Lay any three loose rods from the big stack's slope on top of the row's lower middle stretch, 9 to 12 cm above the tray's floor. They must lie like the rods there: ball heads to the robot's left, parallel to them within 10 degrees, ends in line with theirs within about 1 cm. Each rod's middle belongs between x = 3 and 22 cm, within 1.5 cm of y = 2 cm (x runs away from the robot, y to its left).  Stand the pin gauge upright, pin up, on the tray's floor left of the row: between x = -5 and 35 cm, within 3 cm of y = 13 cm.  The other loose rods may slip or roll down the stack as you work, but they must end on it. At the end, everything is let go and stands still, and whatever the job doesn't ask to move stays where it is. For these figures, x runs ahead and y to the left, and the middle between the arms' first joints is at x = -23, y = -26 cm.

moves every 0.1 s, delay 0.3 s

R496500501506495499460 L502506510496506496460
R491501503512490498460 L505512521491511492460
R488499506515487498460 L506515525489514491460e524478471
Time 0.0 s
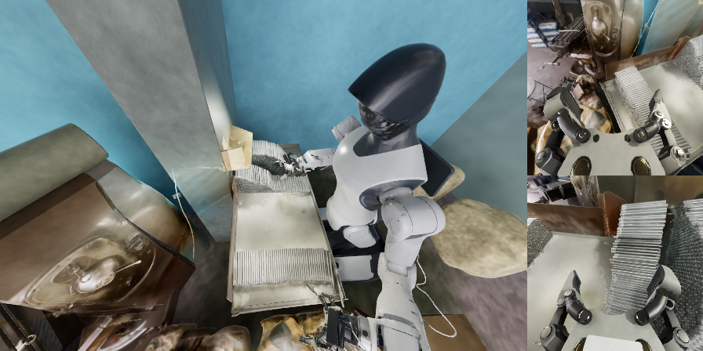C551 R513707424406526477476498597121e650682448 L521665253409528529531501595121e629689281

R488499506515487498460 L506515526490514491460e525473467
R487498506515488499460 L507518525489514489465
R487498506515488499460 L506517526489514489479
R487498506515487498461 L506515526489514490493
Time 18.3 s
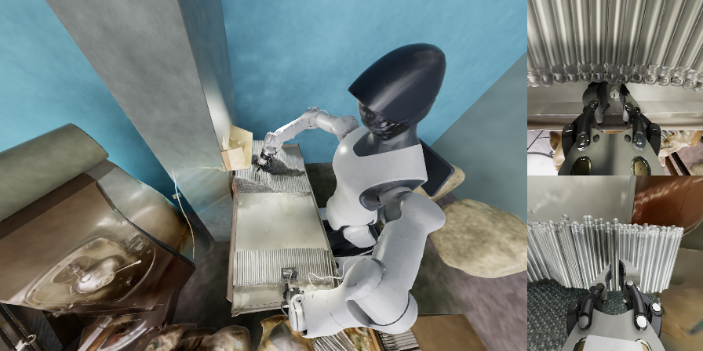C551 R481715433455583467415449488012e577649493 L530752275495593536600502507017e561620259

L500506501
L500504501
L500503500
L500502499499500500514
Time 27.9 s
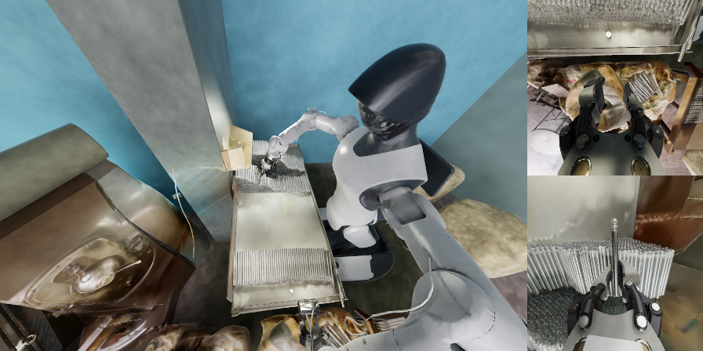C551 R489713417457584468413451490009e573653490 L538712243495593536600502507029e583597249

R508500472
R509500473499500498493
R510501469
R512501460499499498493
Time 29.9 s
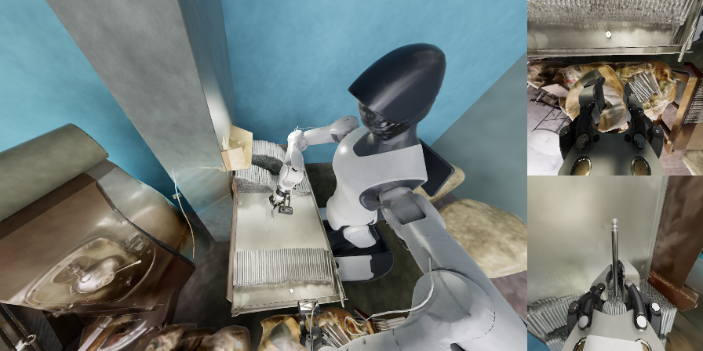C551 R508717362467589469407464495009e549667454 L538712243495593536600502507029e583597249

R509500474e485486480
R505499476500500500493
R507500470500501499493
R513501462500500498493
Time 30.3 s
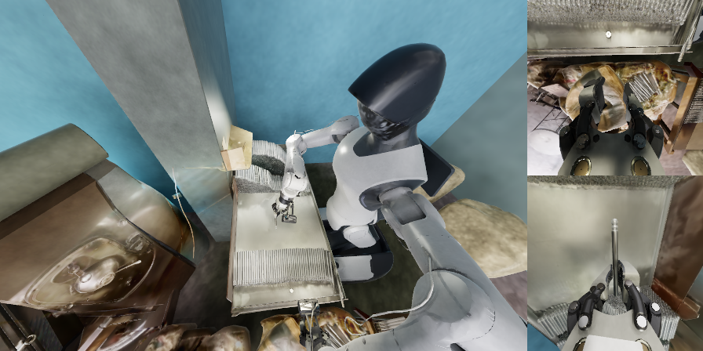C551 R513718350470590469406467495009e546667444 L538712243495593536600502507029e583597249

R509500474e490488476
R510501474500499499493e490485477
R507500470500500499493
R512500462
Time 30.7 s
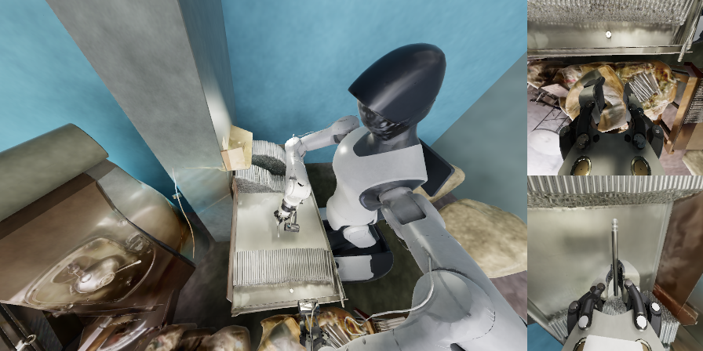C551 R517718339472591469405470498009e543665434 L538712243495593536600502507029e583597249

R509500473
R510502474500499498493e496488475
R509503469500501498493e497485469
R509500463500500499493
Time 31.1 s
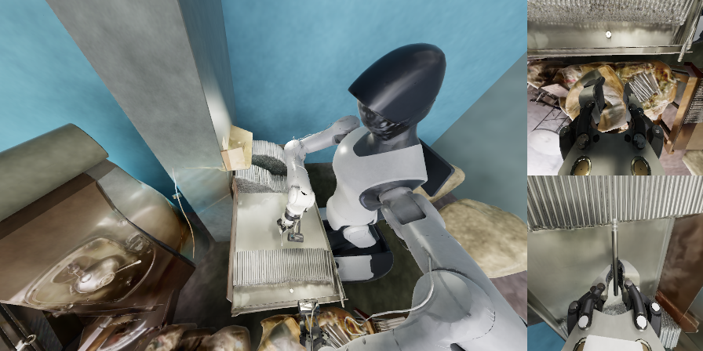C551 R520718328473591469404471498009e541662423 L538712243495593536600502507029e583597249

R508500475
R507504475
R507510469e507494469
R510511465e510493465
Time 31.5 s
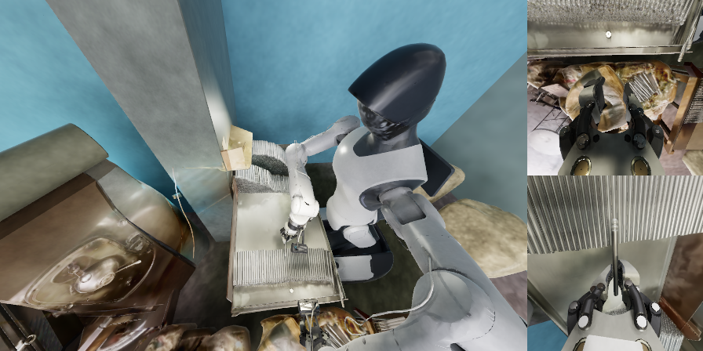C551 R524719317476592470403474499009e542659412 L538712243495593536600502507029e583597249

R505505477
R503505481
R503508482
R504508482
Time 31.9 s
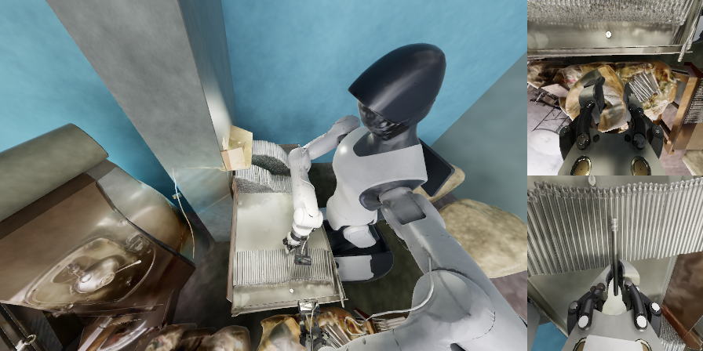C551 R526723307476592470403474499009e545658402 L538712243495593536600502507029e583597249

R503506485
R503505488
R503504490
R502503491
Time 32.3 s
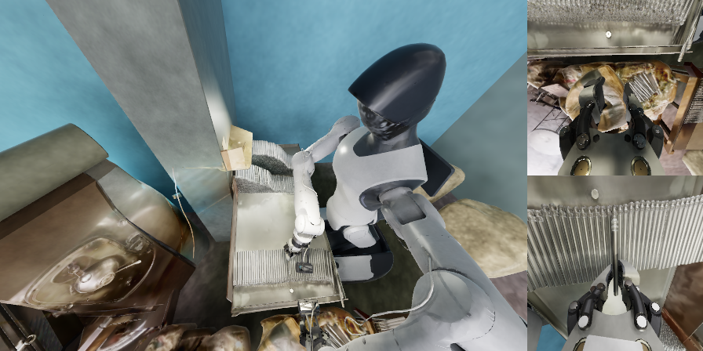C551 R526726301476592470403474499009e548658396 L538712243495593536600502507029e583597249

R501503492
R501503492
R502503492
R502502494
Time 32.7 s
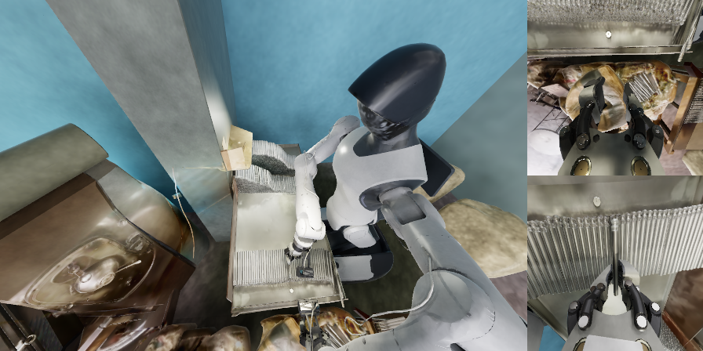C551 R527728298476592470403474499009e551658392 L538712243495593536600502507029e583597249

R501501497
hold
hold
hold
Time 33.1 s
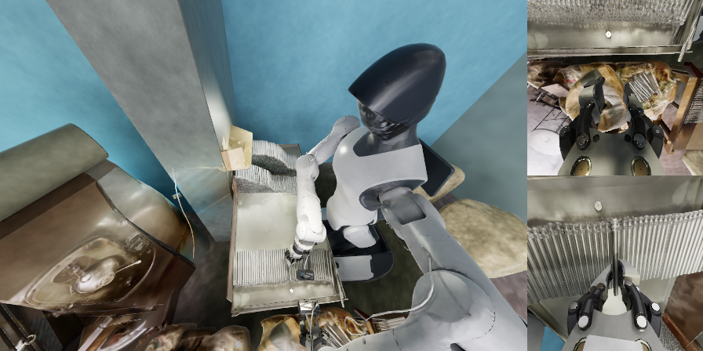C551 R527729296476592470403475499009e552658390 L538712243495593536600502507029e583597249

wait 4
R501503500500501499493
R502505500
R502505500
R502505500
R501505500
R501504501
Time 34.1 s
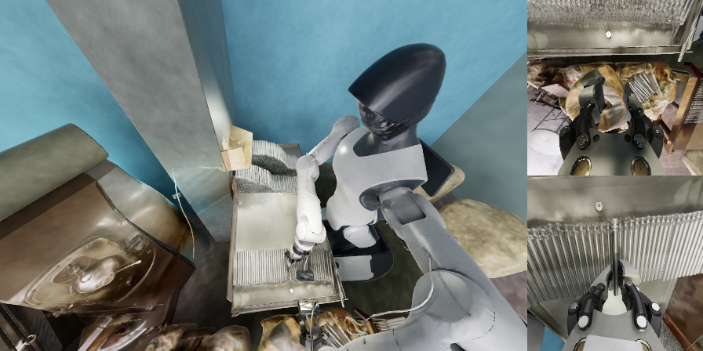C551 R528730296476592470403475499009e553658390 L538712243495593536600502507029e583597249

R500503500
R499502500500500500514
R499501501500500500508
R500500500500500500505
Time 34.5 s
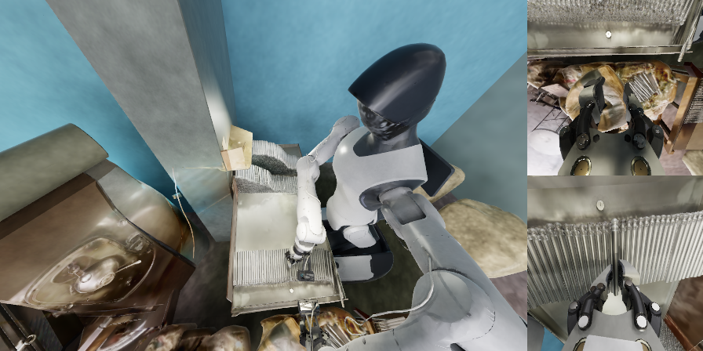C551 R528732296476592470403475499009e553659390 L538712243495593536600502507029e583597249

hold
hold
hold
hold
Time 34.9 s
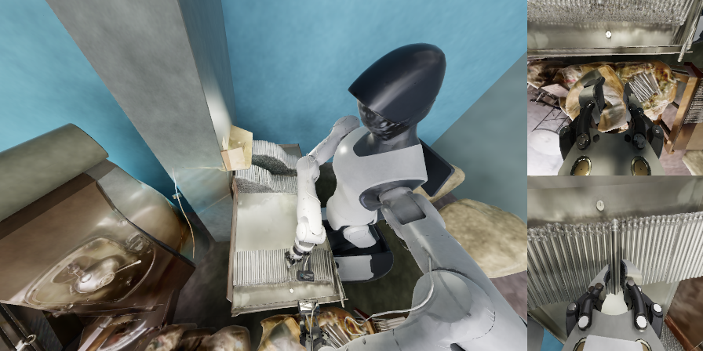C551 R528732296476592470403475499016e552659392 L538712243495593536600502507029e583597249

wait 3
R501484512
R502469523
R495471529
R491481533
R489486536
R492491523
R491493523
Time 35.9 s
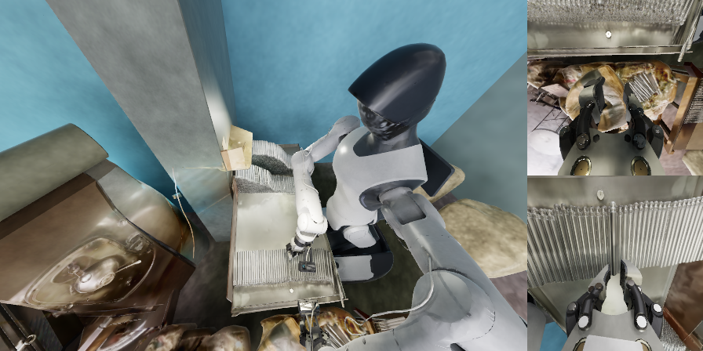C551 R528722306477592470403475499016e546658400 L538712243495593536600502507029e583597249

R491492530500500501500e486488530
R488491537e485484536
R489494525501500503500
R490497524
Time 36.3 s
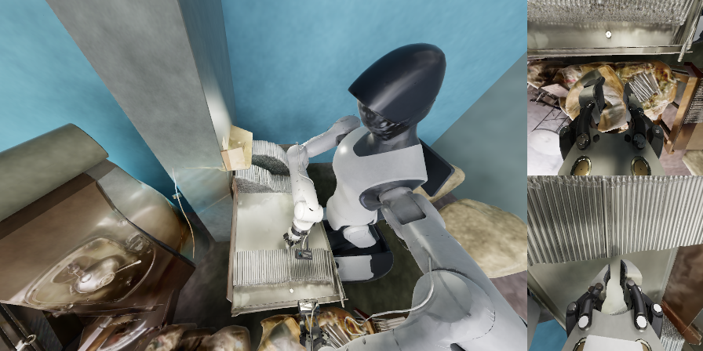C551 R526719316477592469403475499016e541656411 L538712243495593536600502507029e583597249

R490498530500499502500
R486498537500499503500
R490498526e495487524
R491498525e495485523
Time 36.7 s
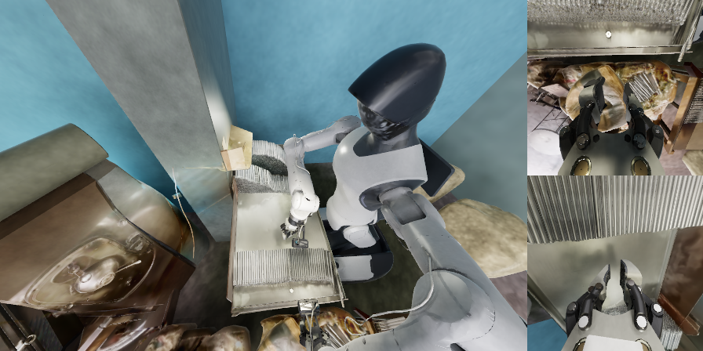C551 R522718327475592470404473498016e537652422 L538712243495593536600502507029e583597249

R488497531501499502500
R485498538501499503500
R490498525
R490498525501500502500
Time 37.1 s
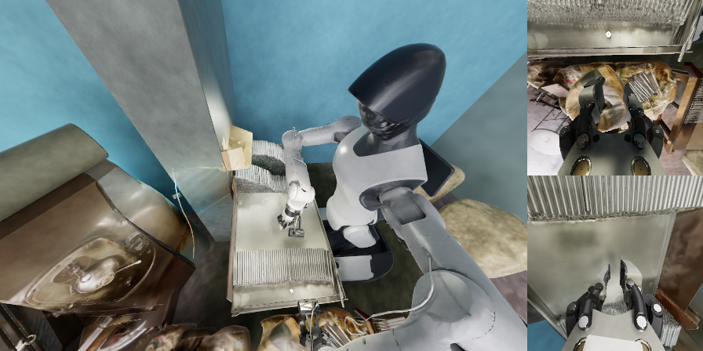C551 R518717339473591470405470496016e536649433 L538712243495593536600502507029e583597249

R489497530
R486498537500500502500
R490499525
R491499525501500502500
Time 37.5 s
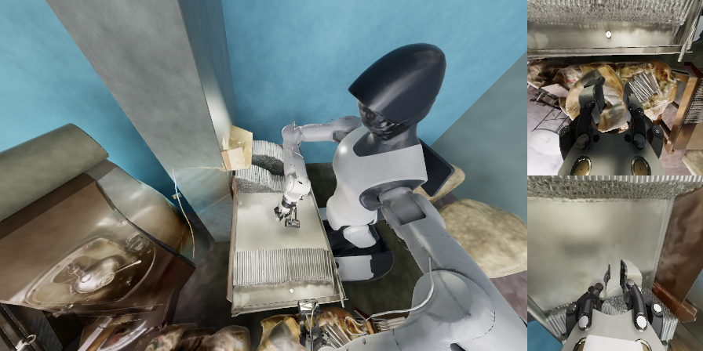C551 R514716350471591470405468495016e537647444 L538712243495593536600502507029e583597249

R490497530501498502500
R487497537500499502500
R490498526
R491499526501501502500
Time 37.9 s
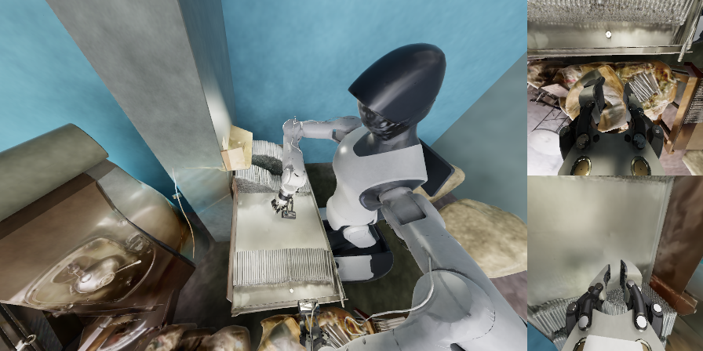C551 R510716361469590470406466493016e539645454 L538712243495593536600502507029e583597249

R490498530501499502500
R487497537500499502500
R490497526
R491498526501501502500e514501519
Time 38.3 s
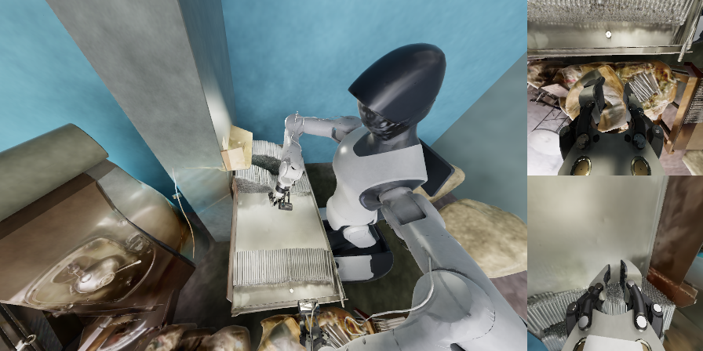C551 R506715372467589469407463492016e543643464 L538712243495593536600502507029e583597249

R490498530501499502500e518502522
R488498536500500502500
R491498525
R492498525500501502500
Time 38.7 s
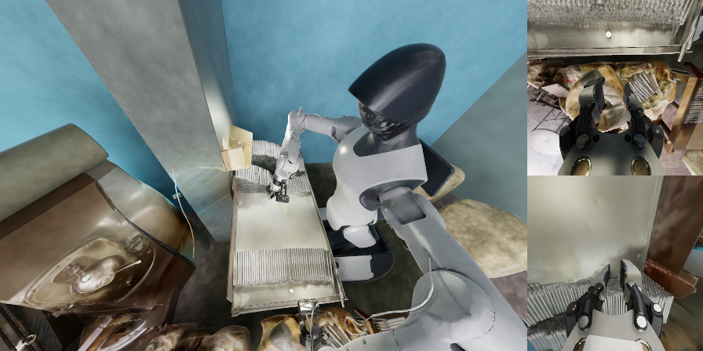C551 R502715383465589470409461490016e549642473 L538712243495593536600502507029e583597249

R490497529
R487497537500500502500
R490498526
R491499527501501502495
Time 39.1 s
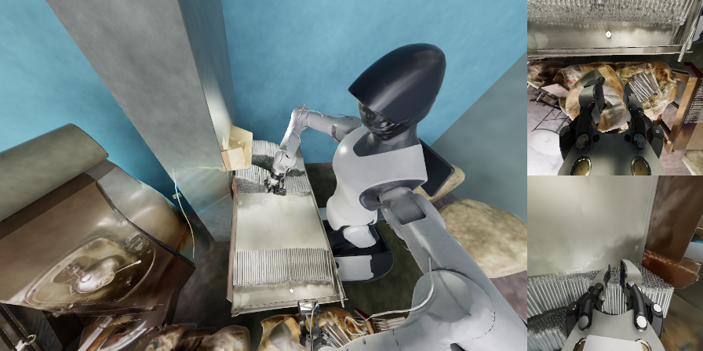C551 R499714394464588469409459490016e555641480 L538712243495593536600502507029e583597249

R490500531501499502495
R488500538501500502500
R491500526
R492502525e515503509
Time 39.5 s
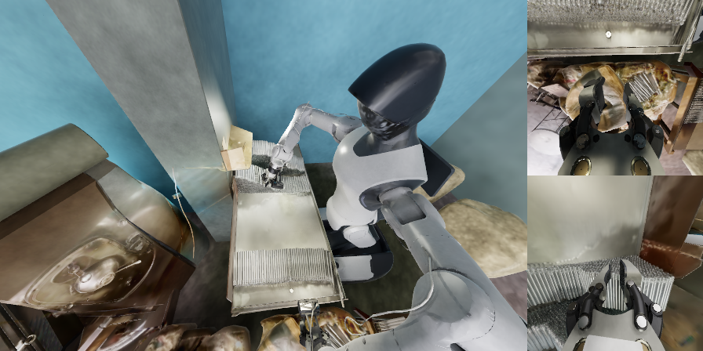C551 R495714404462587469411456488013e562639486 L538712243495593536600502507029e583597249

R491503530e517504510
R489505537
R493503526
R494503521
